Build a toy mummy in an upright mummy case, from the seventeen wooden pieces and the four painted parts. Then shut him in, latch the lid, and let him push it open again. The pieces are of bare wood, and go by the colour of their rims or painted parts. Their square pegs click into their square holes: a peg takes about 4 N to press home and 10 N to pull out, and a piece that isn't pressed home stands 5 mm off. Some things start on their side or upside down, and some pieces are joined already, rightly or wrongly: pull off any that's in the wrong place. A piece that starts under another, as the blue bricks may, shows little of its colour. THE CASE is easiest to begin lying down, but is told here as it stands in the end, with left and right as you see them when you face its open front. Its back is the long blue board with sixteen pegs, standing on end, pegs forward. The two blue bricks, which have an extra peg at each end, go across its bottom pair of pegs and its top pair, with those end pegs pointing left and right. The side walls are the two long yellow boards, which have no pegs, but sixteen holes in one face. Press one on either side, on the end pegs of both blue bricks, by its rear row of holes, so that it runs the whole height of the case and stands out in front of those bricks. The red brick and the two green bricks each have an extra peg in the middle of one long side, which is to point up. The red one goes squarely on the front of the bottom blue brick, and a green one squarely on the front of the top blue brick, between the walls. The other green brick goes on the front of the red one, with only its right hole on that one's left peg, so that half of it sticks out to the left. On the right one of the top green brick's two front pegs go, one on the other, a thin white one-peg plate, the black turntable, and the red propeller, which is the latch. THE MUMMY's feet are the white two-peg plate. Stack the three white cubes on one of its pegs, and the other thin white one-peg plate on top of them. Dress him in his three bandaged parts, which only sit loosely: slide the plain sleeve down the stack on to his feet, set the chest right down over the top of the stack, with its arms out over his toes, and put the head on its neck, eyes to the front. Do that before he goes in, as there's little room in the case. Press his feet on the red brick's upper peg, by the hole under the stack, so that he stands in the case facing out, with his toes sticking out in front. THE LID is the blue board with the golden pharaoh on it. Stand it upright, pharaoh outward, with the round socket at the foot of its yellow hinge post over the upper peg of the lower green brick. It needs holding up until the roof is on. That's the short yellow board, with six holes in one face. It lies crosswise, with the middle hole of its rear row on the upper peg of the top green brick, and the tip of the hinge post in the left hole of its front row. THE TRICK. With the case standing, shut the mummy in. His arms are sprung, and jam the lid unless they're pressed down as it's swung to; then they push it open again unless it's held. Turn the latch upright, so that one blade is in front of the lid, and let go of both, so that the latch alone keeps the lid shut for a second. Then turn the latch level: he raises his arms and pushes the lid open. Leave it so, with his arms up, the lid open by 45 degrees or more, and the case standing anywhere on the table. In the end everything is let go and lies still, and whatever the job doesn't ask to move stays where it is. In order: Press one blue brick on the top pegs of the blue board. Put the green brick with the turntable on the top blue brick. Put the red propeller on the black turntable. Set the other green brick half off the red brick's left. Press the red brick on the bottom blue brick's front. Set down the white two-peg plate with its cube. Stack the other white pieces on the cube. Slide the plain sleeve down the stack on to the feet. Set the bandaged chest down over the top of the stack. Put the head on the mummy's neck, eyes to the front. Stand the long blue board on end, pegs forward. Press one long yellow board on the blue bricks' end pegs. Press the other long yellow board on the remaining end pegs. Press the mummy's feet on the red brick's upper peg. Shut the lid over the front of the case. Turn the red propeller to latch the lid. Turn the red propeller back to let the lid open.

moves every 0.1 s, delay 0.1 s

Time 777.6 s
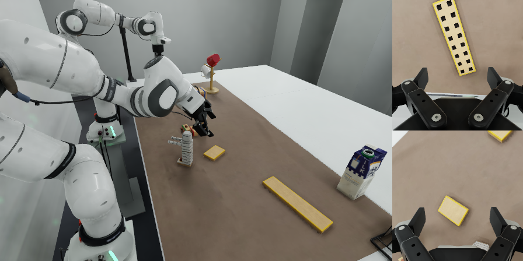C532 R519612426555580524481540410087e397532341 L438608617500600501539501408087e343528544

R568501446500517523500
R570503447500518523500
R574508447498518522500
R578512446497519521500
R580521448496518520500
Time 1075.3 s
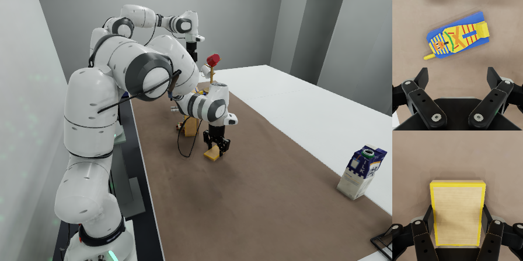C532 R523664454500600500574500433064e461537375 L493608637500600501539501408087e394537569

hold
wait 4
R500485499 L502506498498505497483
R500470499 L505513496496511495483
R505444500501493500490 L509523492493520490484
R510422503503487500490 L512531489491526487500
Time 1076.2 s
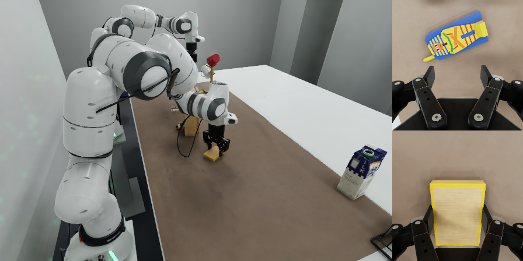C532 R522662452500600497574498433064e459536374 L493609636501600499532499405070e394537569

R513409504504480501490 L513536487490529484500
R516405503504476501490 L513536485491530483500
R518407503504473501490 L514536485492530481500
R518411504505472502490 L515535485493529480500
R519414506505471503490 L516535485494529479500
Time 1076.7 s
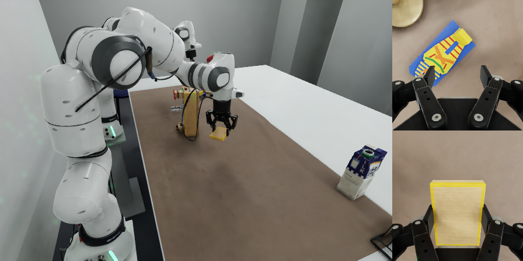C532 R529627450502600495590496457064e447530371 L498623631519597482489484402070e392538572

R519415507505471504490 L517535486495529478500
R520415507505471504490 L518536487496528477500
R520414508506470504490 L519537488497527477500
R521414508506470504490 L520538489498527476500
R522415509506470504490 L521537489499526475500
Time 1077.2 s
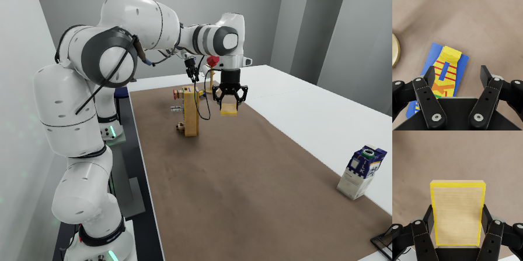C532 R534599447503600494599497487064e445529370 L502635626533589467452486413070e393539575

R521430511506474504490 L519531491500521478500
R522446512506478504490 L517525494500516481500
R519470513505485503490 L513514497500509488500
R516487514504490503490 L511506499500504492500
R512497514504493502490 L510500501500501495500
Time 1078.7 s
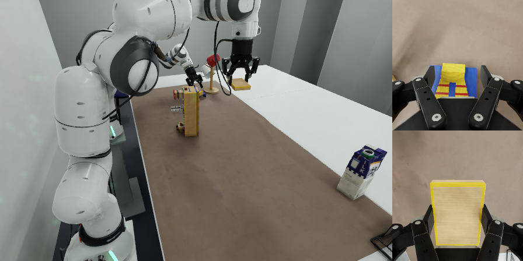C532 R541575450499600500599501517064e455533372 L507645623545578457431500428070e395543581

R499499498 L501498501
R499500498 L501499500
R499500498
R499500498
hold
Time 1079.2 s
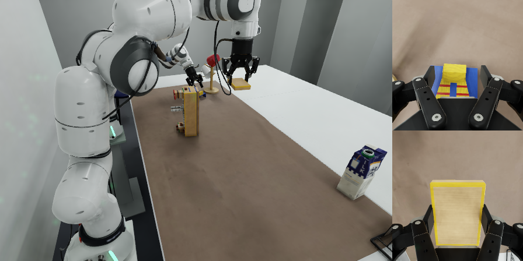C532 R541575450499600500599501517064e455533372 L507645623545578457431501428070e395543581

hold
hold
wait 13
L502505498
L503510496
L504513496
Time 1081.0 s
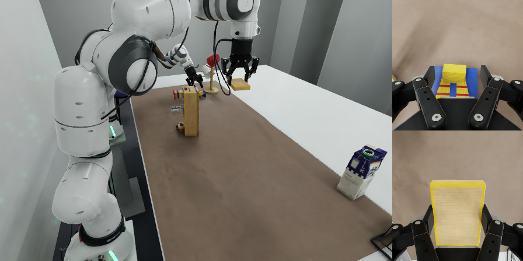C532 R540575449499600499599501517064e455533372 L507646622545578457430500428070e395543581

L505514496
L505513498
L505511499
L505510500
L505510500
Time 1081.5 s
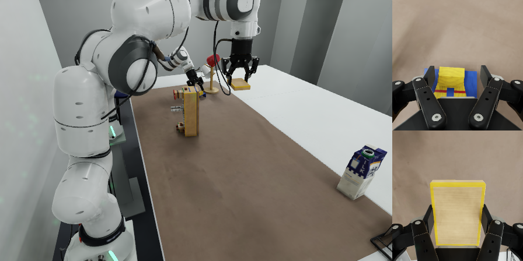C532 R540575449500600500599501517064e455533372 L508650620544578456430499428070e397544582

L504508501
L503505501
L502503502
L502502503
L502501503
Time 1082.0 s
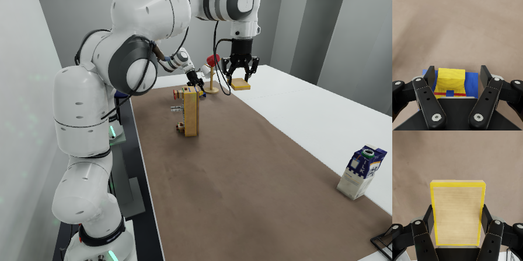C532 R541575449500600500599500517064e455533372 L509652620544578456431498428070e398545582

L502501503
L501501502
hold
hold
hold
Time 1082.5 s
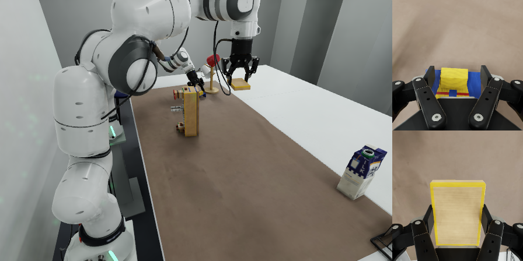C532 R541575449500600500599500517064e455533372 L509652621545578457430500428070e398545582

hold
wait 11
L500500499500501501460
L500499499500501501460
L499500499500501501460
L499500500500501501460
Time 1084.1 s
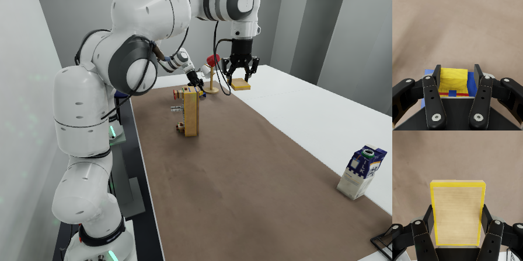C532 R541575449500600500599500517064e455533372 L510652620545578457430500428040e398545582

L499500500500500501460
L499500500500500501460
L499500500500500501460
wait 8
L498486500
L498472499
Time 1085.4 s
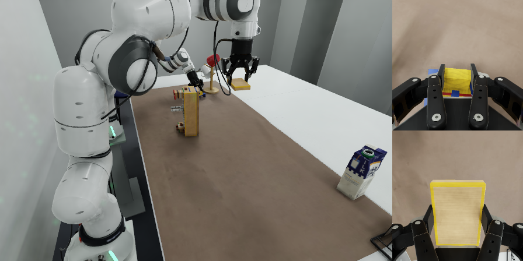C532 R541575449499600500599501517064e455533372 L510652620545578457430500428040e398545582

L493464490495494504490
L487460482491488508490
L481468475488484511490
L476478471487482512490
L473487468487481513490
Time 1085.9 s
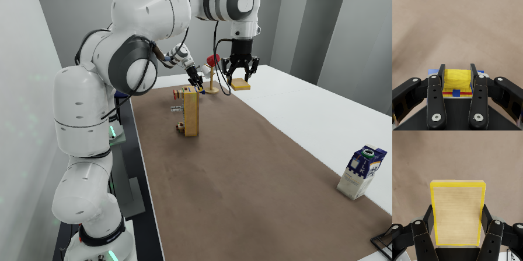C532 R541575449499600500599501517064e455533372 L507642615543578454441485421040e394541578

L473490467486480513490
L474491466486480513490
L476489465485479512490
L477489465485479512490
L478488465485478511490
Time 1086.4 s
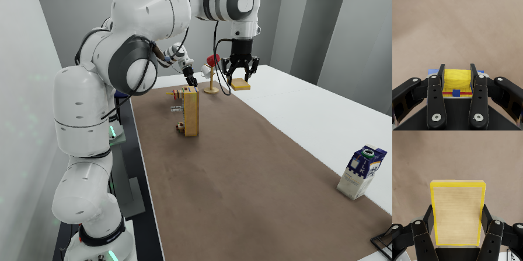C532 R541575449499600500599501517064e455533372 L500641605538578451464464414040e390537572

L478489465485478511490
L479489465485478511490
L479489464485479512490
L479489464485479512490
L480489465485479512490
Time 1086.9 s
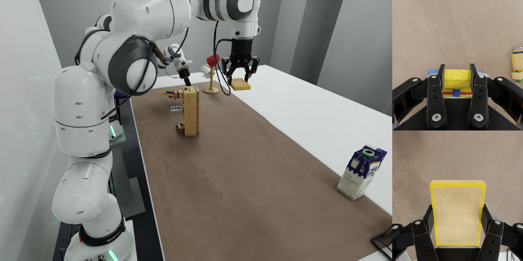C532 R541575449499600500599501517064e455533372 L492641592535577447498444417040e384533566

L480489465485479512490
L480489465485479513490
L480489464486478513490
L481490464486478513490
L481490463486479513490
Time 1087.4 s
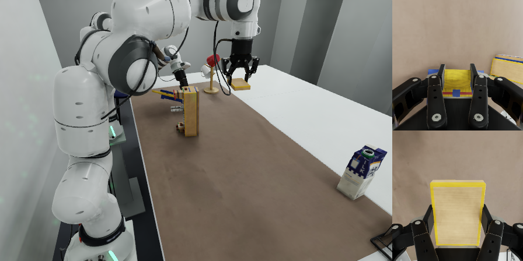C532 R541575449499600500599501517064e455533372 L485641582533575443527435429040e379530561

L480490463486479513490
L481490463486479514490
L481490463486479514490
L482490463486479514490
L482490463487480514490
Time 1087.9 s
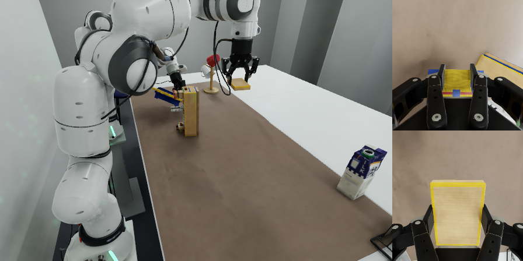C532 R541575449499600500599501517064e455533372 L477641569530573438559435452040e373528555

L482490463487480514490
L482490463487480515490
L482490464487479515490
L482491464487479515490
L482492464488480515490
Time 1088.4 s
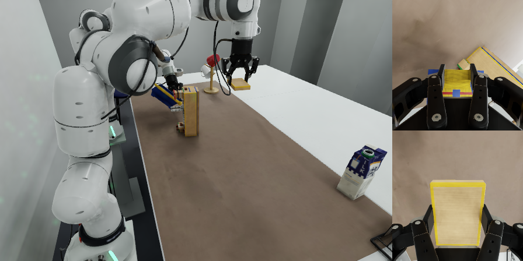C532 R541575449499600500599501517064e455533372 L470641559527571435580446474040e368527550

L482492464488480515490
L483493464488480516490
L483493464488480516490
L483494464488480516490
L483495464488481516490
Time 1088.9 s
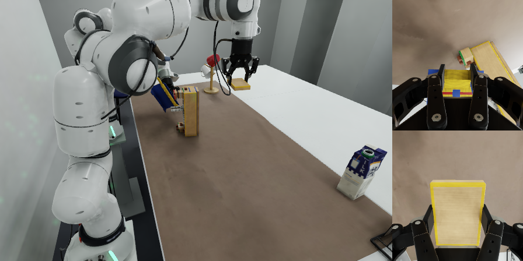C532 R541575449499600500599501517064e455533372 L463642547524568431594466500040e363527544

L483496464489481516490
L483499465489481517490
L484502464489481517490
L499508457491483514490
L515512450492486510490
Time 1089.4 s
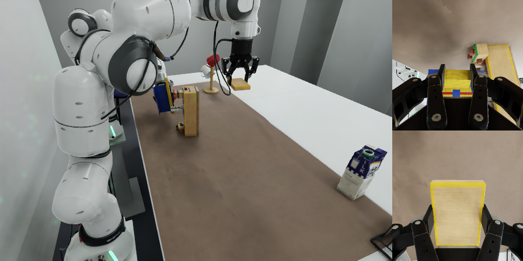C532 R541575449499600500599501517064e455533372 L455645533522564426597496524040e359527540

L526513456496490505490
L530513464498494502490
L525509479498495500490
L521504490498496500490
L518501496498496499490
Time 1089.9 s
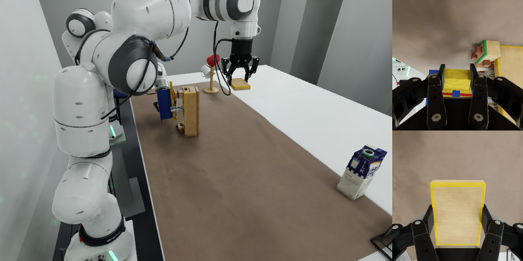C532 R541575449499600500599501517064e455533372 L459649521522564426596501529040e361527539

L517499498498495499490
L516498499498495498490
L516498499498495498490
L513499498499497499490
L509500498
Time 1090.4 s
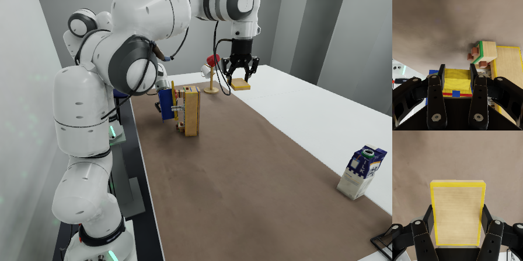C532 R541575449499600500599501517064e455533372 L462649521524563426595501532039e363527540

L505500498
L502500499
hold
hold
hold
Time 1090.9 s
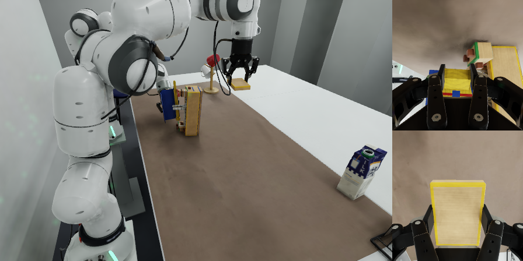C532 R541575449499600500599501517064e455533372 L464649520525563426595501533039e364527541

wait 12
L497500500
L495500499
L492500499
L490500499
L488499499
L488498499
L488498499
L488497498
L489496498
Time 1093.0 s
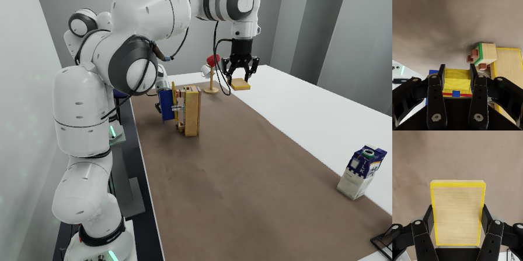C532 R541575449499600500599501517064e455533372 L461650520524563426595502532039e363527540

L490496498
L490495498
L490495498
L490495497
L490494497
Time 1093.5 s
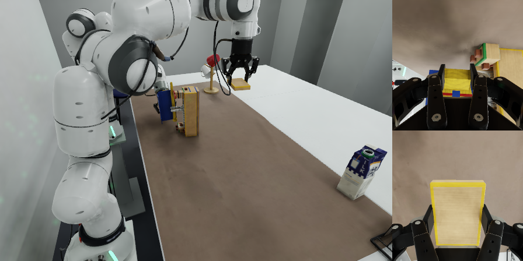C532 R541575449499600500599501517064e455533372 L459650520524564427595502532039e361527539

L489494497
L488495497
L487495496
L488495496
L489494496
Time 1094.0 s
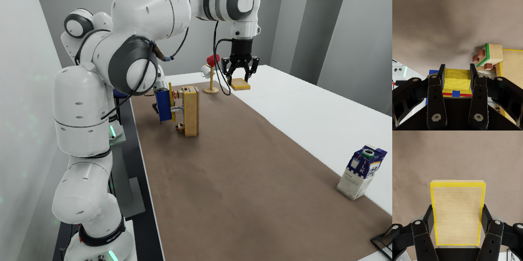C532 R541575449499600500599501517064e455533372 L457650520524564427595501533039e359527538

L491494497
L493494497
L493494498
L494495497
L494496499
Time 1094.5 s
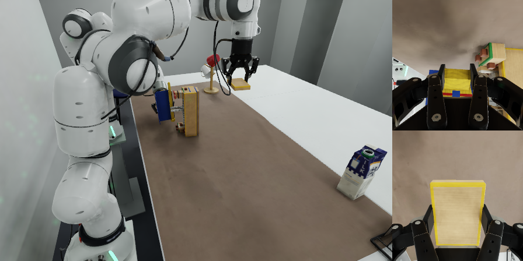C532 R541575449499600500599501517064e455533372 L456650519524564427595502532039e358527537

L496497500
L498498501
hold
hold
hold
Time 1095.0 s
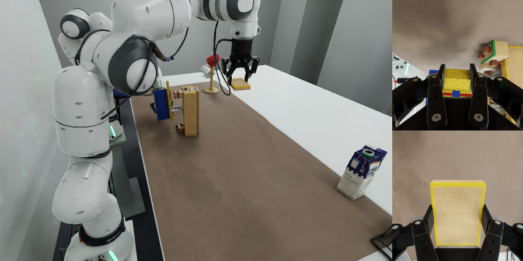C532 R541575449499600500599501517064e455533372 L455649519525563426594501533039e356528536

hold
L503501501497500500490
L504501502495499501490
L507503503492500501490
L511507504491500502490
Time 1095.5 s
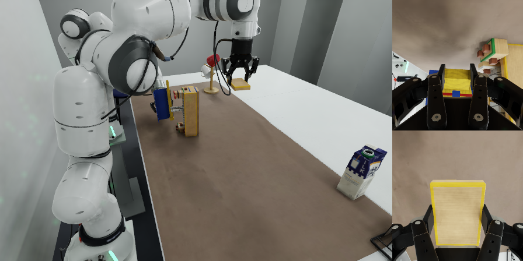C532 R541575449499600500599501517064e455533372 L455648519526561425594502533039e357528537

L516510504490500502490
L522512504490500503490
L527512504492501503490
L530512503494501503490
L525510503495501502490
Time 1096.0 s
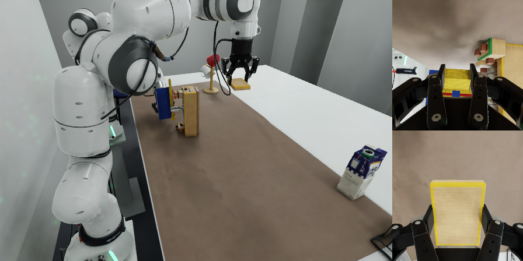C532 R541575449499600500599501517064e455533372 L459649520525555420594506533039e363527542

L523510502497501502490
L520510503
L518510503
L517511501
L516512499
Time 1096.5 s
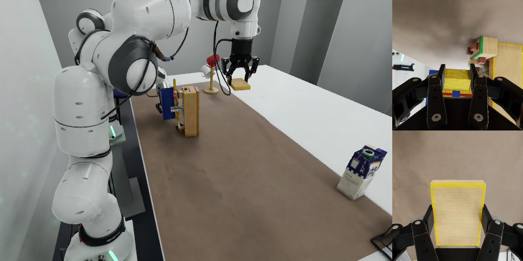C532 R541575449499600500599501517064e455533372 L463649519524553419594507533039e369527545

L515512499
L514513497
L513513496
L512513495
L512513495
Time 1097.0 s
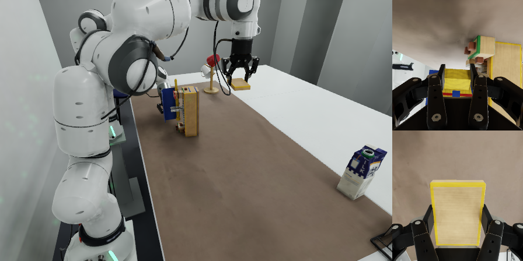C532 R541575449499600500599501517064e455533372 L464650518524552418594507533039e371528546

L511512496
L511512498
L511511499
L511511500
L511511499
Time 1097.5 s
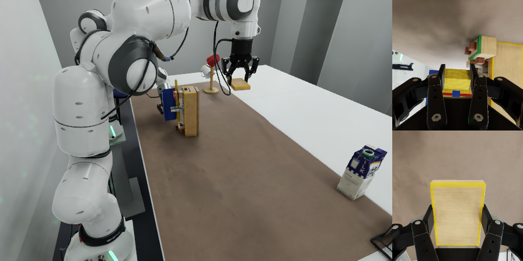C532 R541575449499600500599501517064e455533372 L465650518524553419594507533039e372528546

L509510499
L506509499
L503506500
L500503501
hold
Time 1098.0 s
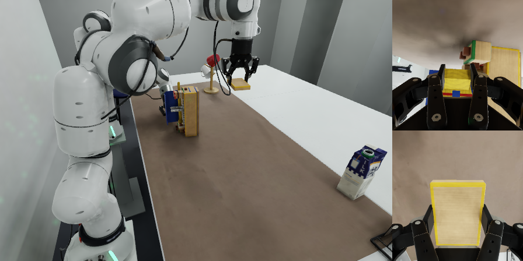C532 R541575449499600500599501517064e455533372 L467653517523553418594508532039e376528549

L498498502
L498497502
L498497501
L498497501
L498497500
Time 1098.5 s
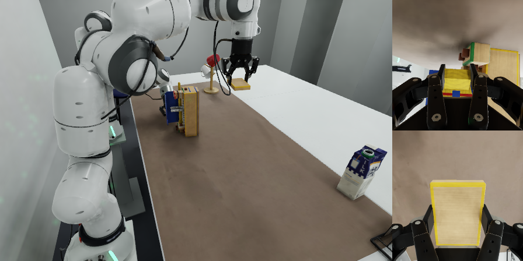C532 R541575449499600500599501517064e455533372 L468653518523553418594508532039e377529549

L498497500
L498497500
L498497500
L497497500
L497498500
L497499500
L496500499
L496501499
L497500499
